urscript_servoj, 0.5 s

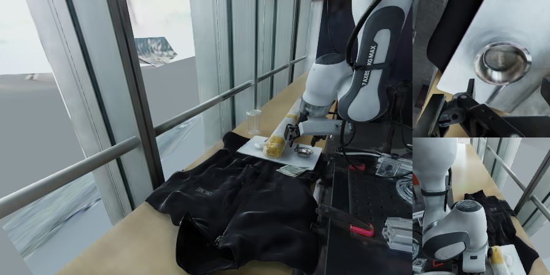R joints 12 33 -33 -145 -25 188 72, 456 -196 20, 17 -28 -94, 87 49 1, 80. Camera 345 571 404, 54 -73 -42, -82 -56 -8
servoj([0.2163, 0.5702, -0.5758, -2.5235, -0.4296, 3.2897, 1.2559])
rq_move(23)

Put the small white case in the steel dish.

servoj([-0.1333, 0.3226, -0.1990, -2.4026, -0.2438, 2.8971, 0.7373])
rq_move(25)
